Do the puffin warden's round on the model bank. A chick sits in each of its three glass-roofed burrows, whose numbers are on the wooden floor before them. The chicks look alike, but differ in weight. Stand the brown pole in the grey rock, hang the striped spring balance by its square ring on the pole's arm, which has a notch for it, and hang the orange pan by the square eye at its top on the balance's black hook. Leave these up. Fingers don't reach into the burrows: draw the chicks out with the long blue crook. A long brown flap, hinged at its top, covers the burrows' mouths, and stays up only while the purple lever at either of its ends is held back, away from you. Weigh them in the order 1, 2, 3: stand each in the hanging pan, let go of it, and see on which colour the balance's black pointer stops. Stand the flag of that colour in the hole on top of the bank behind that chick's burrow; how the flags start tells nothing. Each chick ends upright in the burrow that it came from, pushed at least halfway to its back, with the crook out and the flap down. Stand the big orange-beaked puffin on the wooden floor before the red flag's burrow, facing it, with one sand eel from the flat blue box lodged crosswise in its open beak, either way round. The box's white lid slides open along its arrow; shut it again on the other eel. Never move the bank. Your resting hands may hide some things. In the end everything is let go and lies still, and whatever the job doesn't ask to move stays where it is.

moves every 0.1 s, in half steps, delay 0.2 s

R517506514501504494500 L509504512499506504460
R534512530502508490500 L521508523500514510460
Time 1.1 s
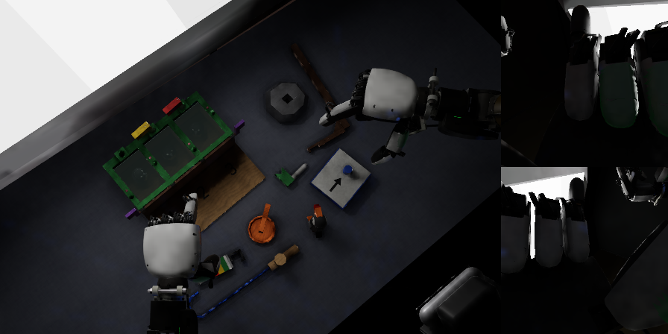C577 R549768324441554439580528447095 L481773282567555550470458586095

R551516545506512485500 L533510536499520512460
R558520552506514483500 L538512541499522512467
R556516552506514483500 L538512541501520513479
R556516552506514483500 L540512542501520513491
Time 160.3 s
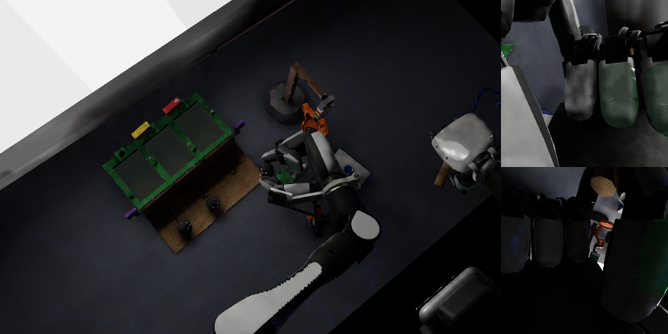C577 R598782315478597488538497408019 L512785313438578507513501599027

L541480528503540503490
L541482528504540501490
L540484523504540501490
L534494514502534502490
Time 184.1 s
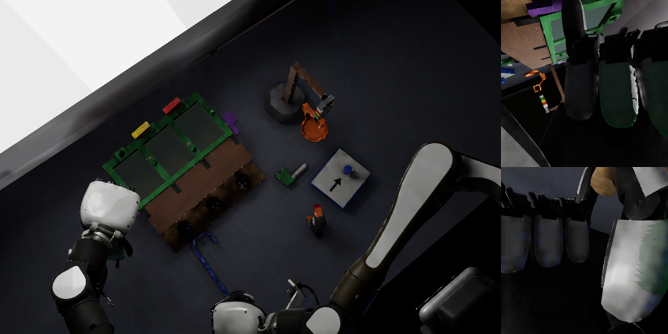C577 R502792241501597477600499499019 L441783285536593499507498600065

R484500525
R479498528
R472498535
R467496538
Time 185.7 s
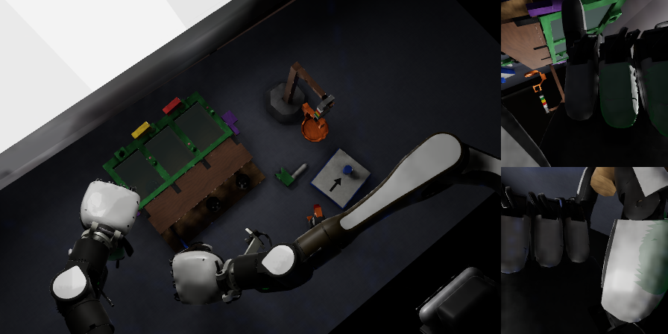C577 R483792264500598479600501502019 L441783285536593499507498600065

R472496524
R477496519
R488496508
R494496501
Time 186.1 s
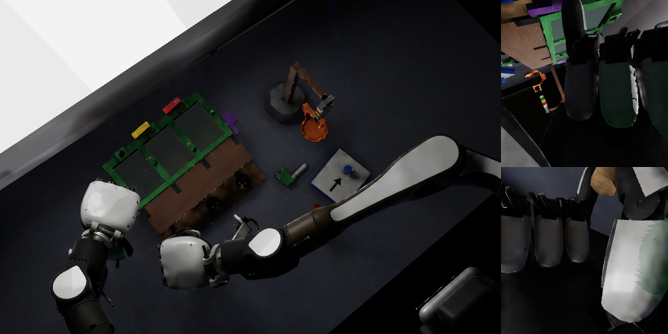C577 R478792270500598479600501502019 L441783285536593499507498600065

R514498483
R530498466
R545500449
R553502440
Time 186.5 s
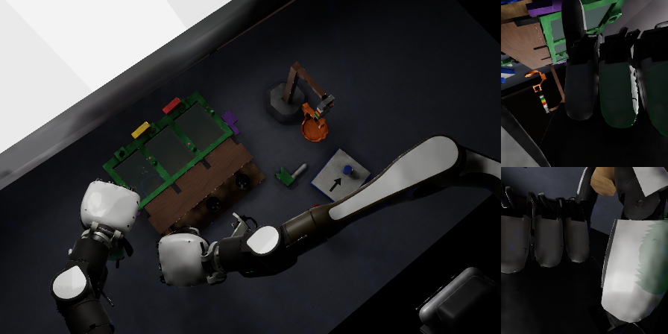C577 R479791268499598478600502500019 L441783285536593499507498600065

R539500454
R539498454
R546498451
R538498461
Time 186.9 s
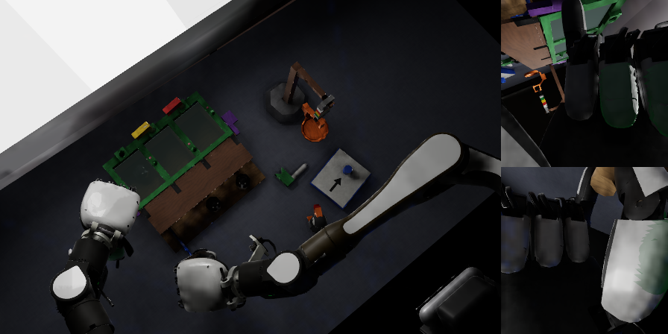C577 R487792258499598478600501501019 L441783285536593499507498600065

R540500452
R543500444
R538498451
R539498447
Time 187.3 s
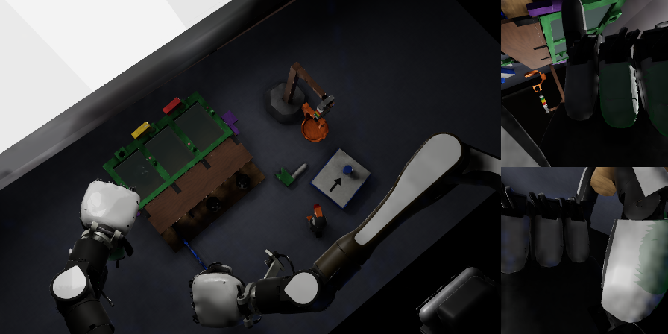C577 R495792251499598479600501500019 L441783285536593499507498600065

R541498446
R540498460
R537500472
R535500492
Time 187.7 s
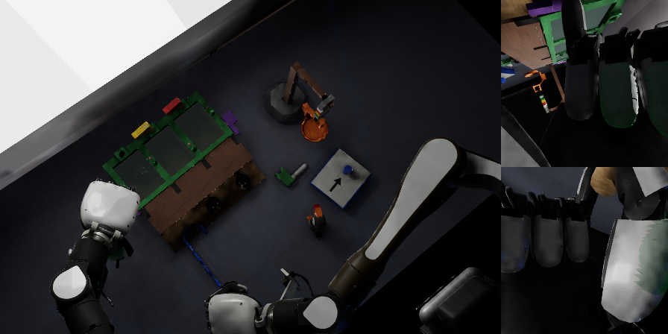C577 R502791242499598479600501501019 L441783285536593499507498600065

R534500504
R540498523
R544498533
R536500533
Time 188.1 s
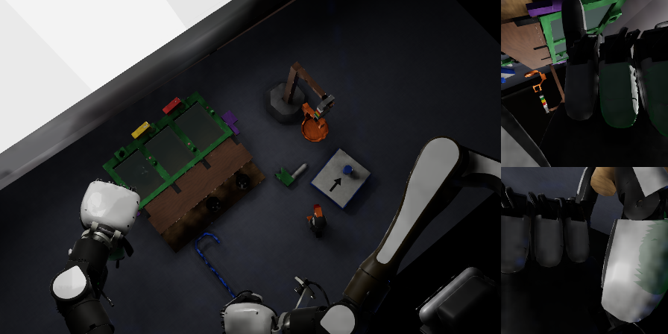C577 R508791241499598478600501502019 L441783285536593499507498600065

R530502529
R525500524
R523498517
R519498517
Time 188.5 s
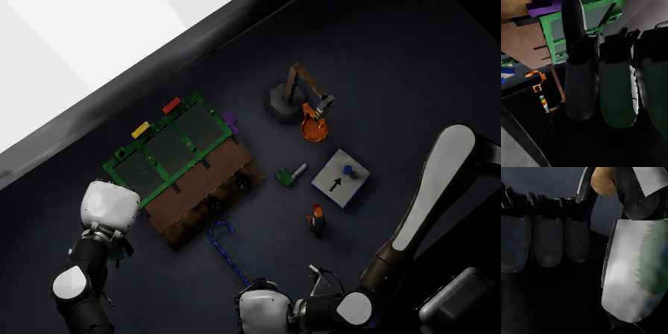C577 R514792247499598479600501501019 L441783285536593499507498600065

R516498512
R511500513
R508500512
R507500514
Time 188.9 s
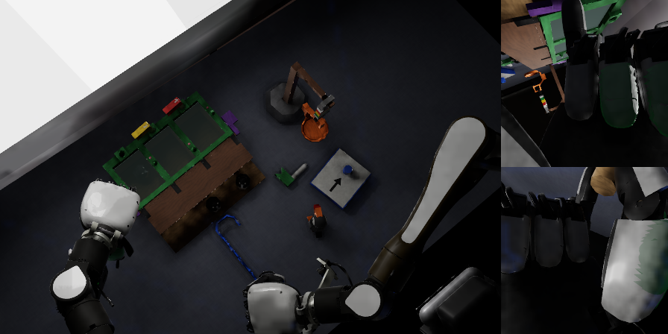C577 R516791250499598479600501501019 L441783285536593499507498600065

R507500514
R505500507
R503500503
hold
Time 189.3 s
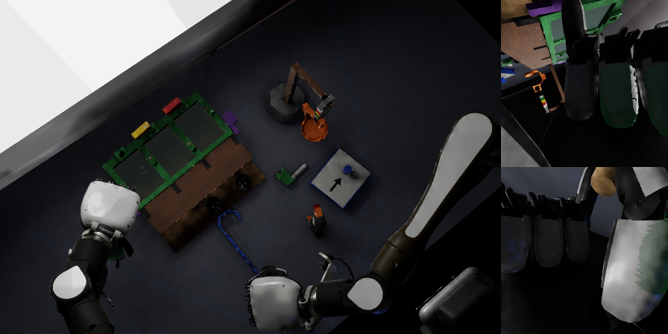C577 R517792252499598479600501501019 L441783285536593499507498600065

hold
hold
R503500497
hold
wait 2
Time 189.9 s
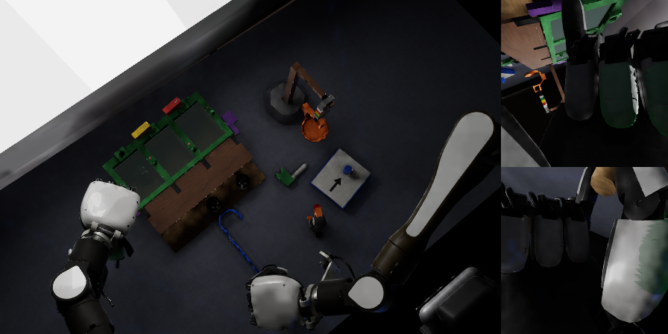C577 R518792252499598479600501501019 L441783285536593499507498600065

hold
R494498507499498496490
R489498514496496491490
R483496519494498490490
R483496523498500491490
R482498525
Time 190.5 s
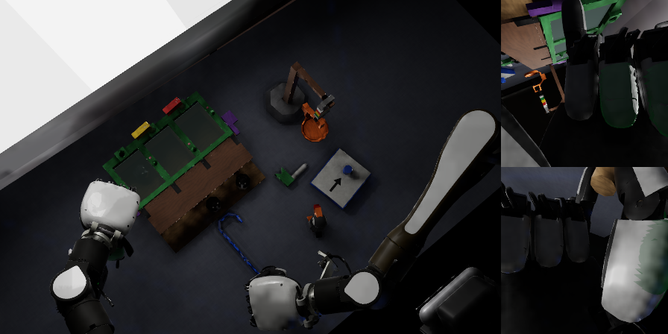C577 R517792252505597476600496505019 L441783285536593499507498600065

R481500522
R475500527
R470498534
R466498540
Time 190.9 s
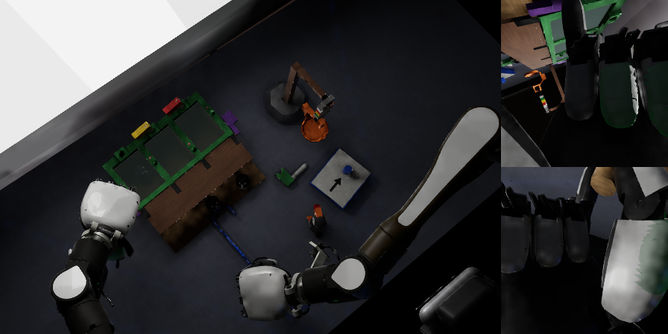C577 R514792256507597476600494505019 L441783285536593499507498600065

R466498540
R467498538
R467500536
R467498536
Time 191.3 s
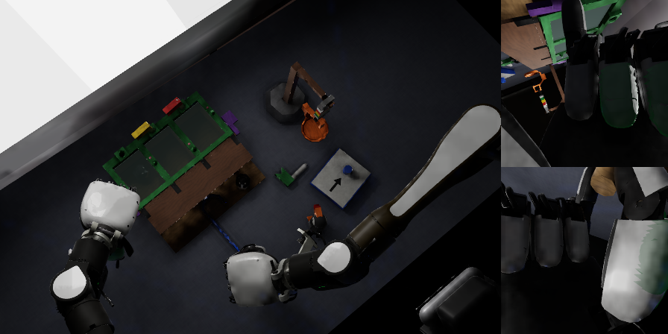C577 R508791263507597477600494505019 L441783285536593499507498600065

R467498536
R467498536
R468498534
R466498533
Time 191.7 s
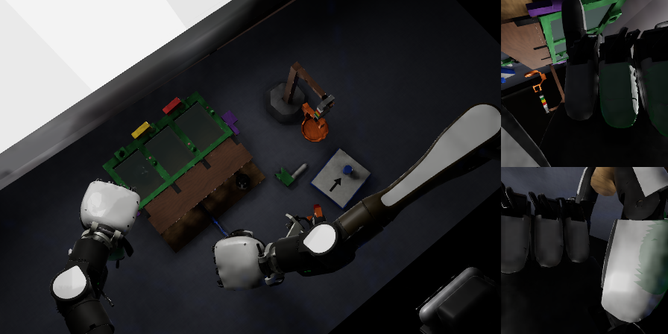C577 R503792270507597477600494505019 L441783285536593499507498600065

R466498533
R466498533498502502490
R466498533
R469498530
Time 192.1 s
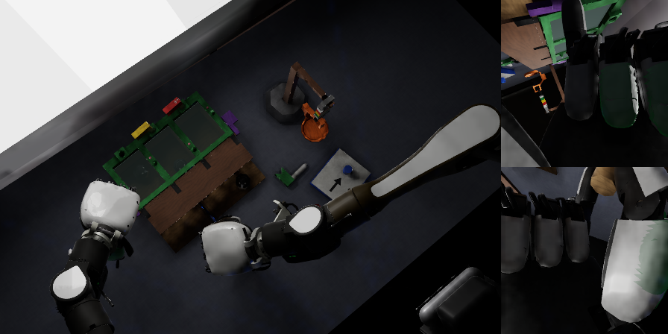C577 R497792276507597477600494505019 L441783285536593499507498600065

R471496526
R477496519
R483496512
R490498506
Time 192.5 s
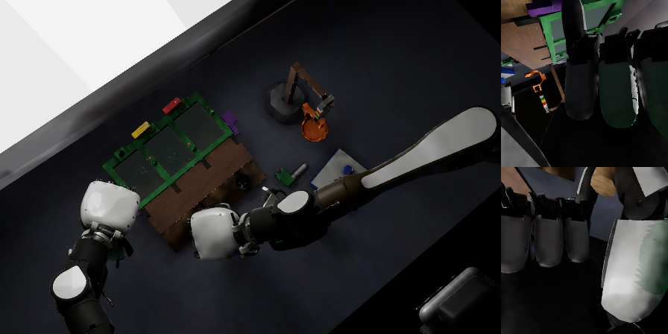C577 R493792282507597477600494504019 L441783285536593499507498600065

R494498501
R509500488
R522500476
R538500457
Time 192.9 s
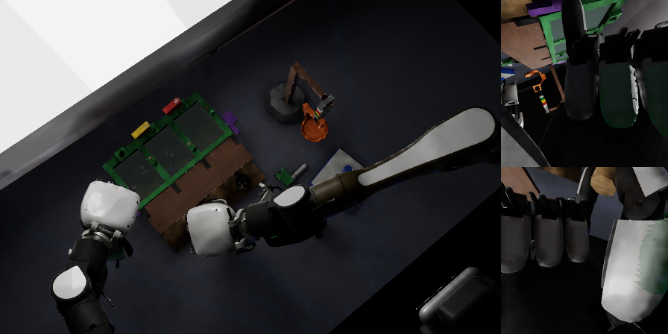C577 R492791282507597475600494503019 L441783285536593499507498600065

R549502448
R538502459
R538500461
R543500454
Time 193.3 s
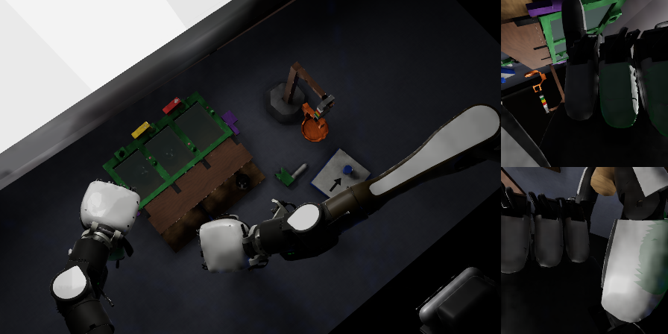C577 R499791272507597475600494505019 L441783285536593499507498600065

R538498461
R539500456
R545500449
R536500457
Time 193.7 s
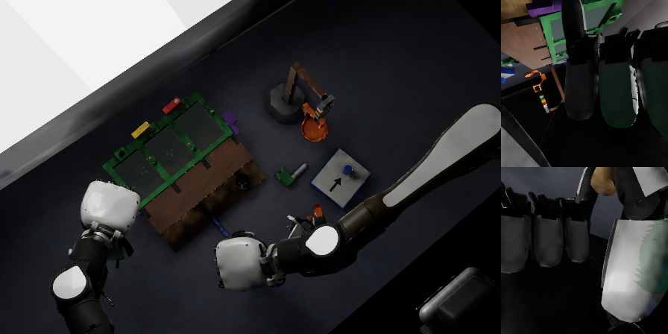C577 R506791265507597475600494504019 L441783285536593499507498600065

R539500454
R543500448
R531500462
R527500473
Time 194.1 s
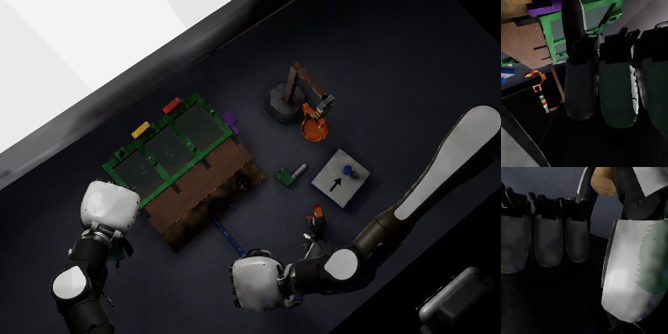C577 R514791258506597476600494502019 L441783285536593499507498600065

R525500487
R529500498
R534500504
R543502520
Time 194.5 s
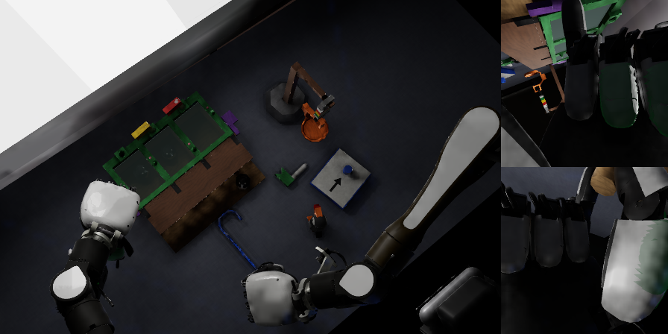C577 R519791253506597475600495505019 L441783285536593499507498600065

R544502533
R533502534
R525500532
R525500526
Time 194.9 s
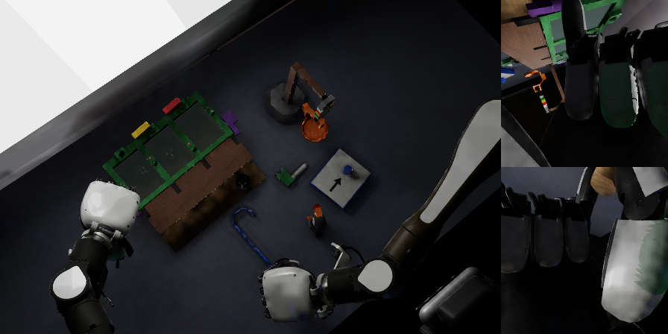C577 R526791257507597476600494504019 L441783285536593499507498600065

R522500519
R520502519
R515502516
R511500517
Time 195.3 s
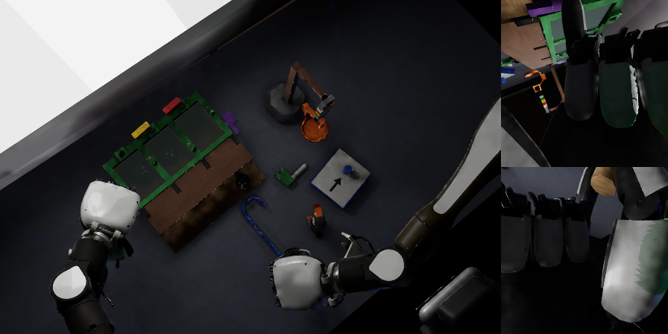C577 R530791261506597476600494504019 L441783285536593499507498600065

R507500516
R504502517
R504502517
R504502511
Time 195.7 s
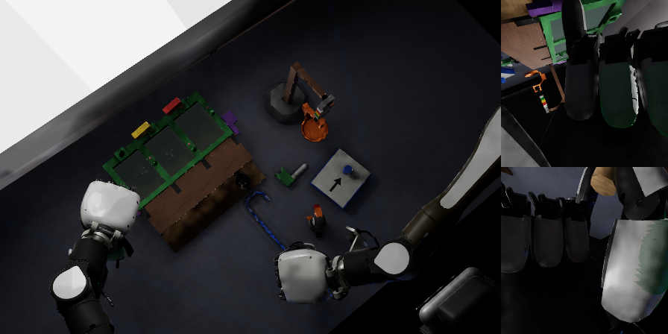C577 R531791263506597476600494504019 L441783285536593499507498600065

R501502506
hold
hold
hold
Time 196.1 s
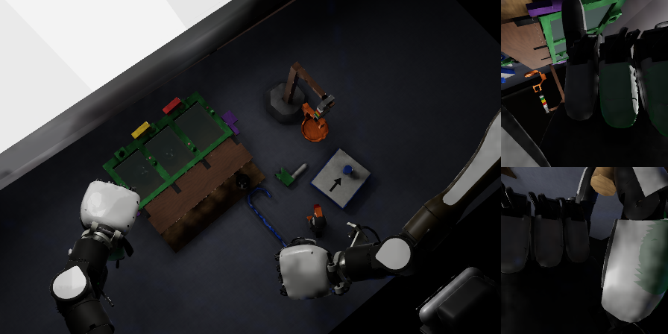C577 R532791264507597476600494504019 L441783285536593499507498600065

R493500511500500502490
R485500519499500506490
R482500527
R480500532
R476500535
R469498536
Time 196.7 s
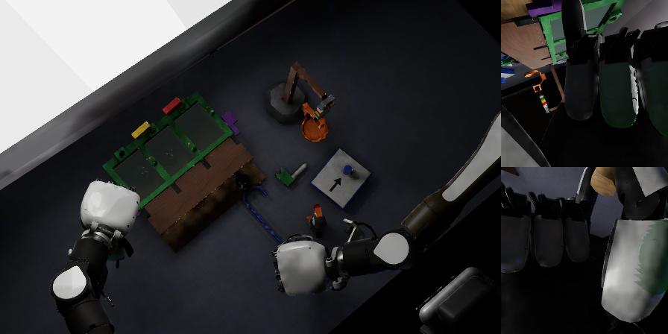C577 R529791267504597475600497505019 L441783285536593499507498600065

R464498539
R465498537
R465498537
R467498536
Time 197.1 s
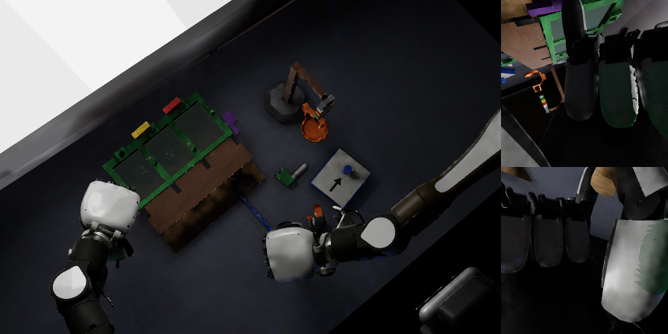C577 R524791274504597476600497505019 L441783285536593499507498600065

R465498537
R465498537
R465498537
R465498537
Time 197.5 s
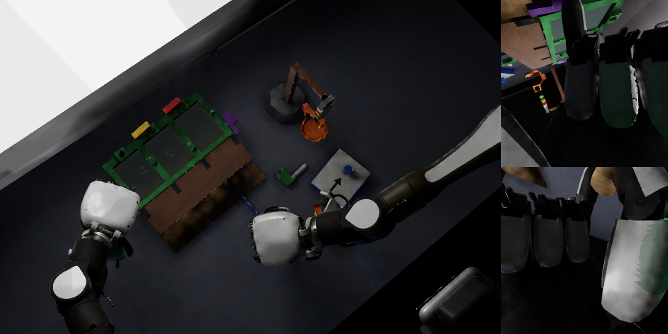C577 R518791281505597476600496505019 L441783285536593499507498600065

R465498535
R465498535
R465498535
R466498533
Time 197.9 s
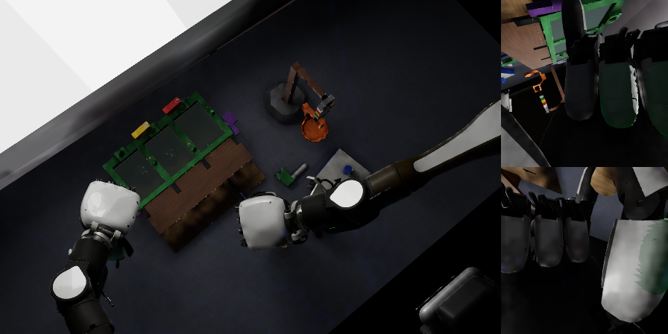C577 R512791287505597476600496505019 L441783285536593499507498600065

R471498528
R474498523
R482498514
R486496507
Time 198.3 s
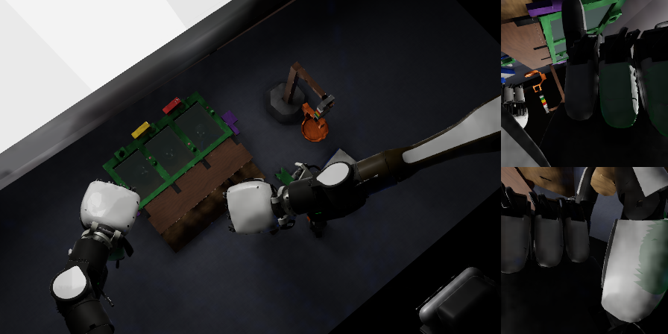C577 R507792293505597477600496505019 L441783285536593499507498600065

R491498502
R494498501
R503498495
R512498491
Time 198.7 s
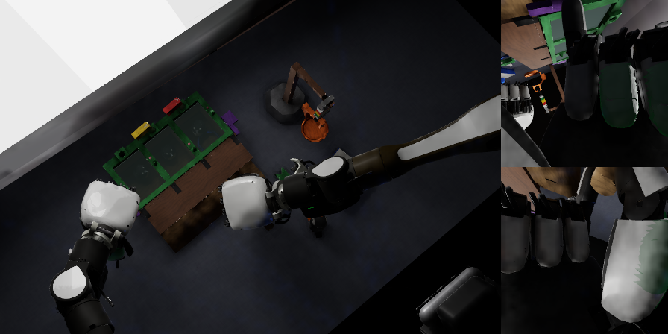C577 R506792294505597476600496504019 L441783285536593499507498600065

R523500479
R529500470
R540500460
R546498451
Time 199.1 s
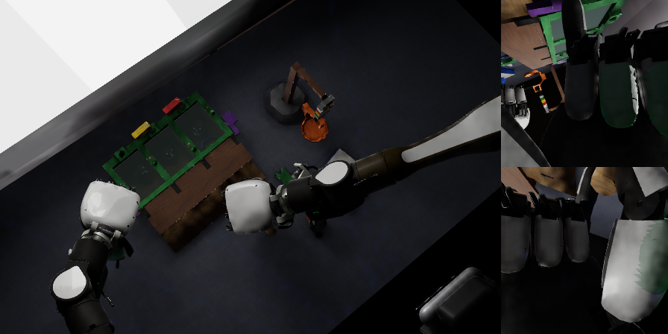C577 R509791290504596474600497503019 L441783285536593499507498600065

R551496448
R546496449
R532498466
R527498473
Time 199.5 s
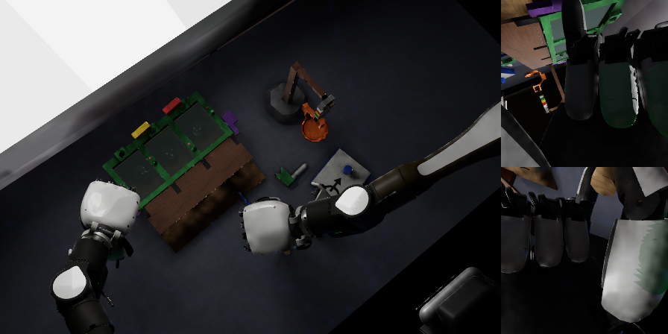C577 R517791280504597474600497504019 L441783285536593499507498600065

R526500477
R524498477
R519500478
R514500483
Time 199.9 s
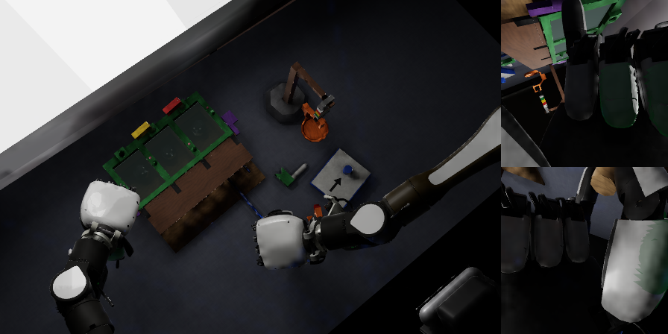C577 R522791275504597475600497504019 L441783285536593499507498600065

R513500489
R510498490
R511498488
R511500488
